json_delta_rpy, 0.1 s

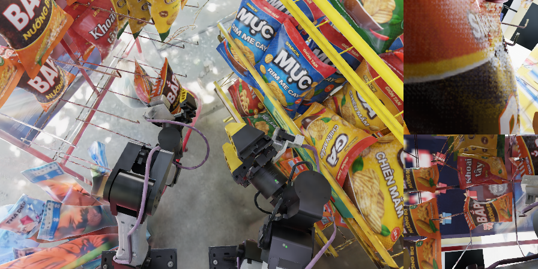R 249 -84 889, 79 61 -7, -7 -3 -100, 94. L 467 50 666, 100 2 1, 1 -89 45, 79. Camera 68 -12 1427, 34 -3 -94, -4 -100 2

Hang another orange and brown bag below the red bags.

{"left": {"position": {"x": -12.3, "y": 0.5, "z": -3.0}, "rotation": {"roll": 0.0, "pitch": 1.9, "yaw": 0.9}, "grip": 0.85}}
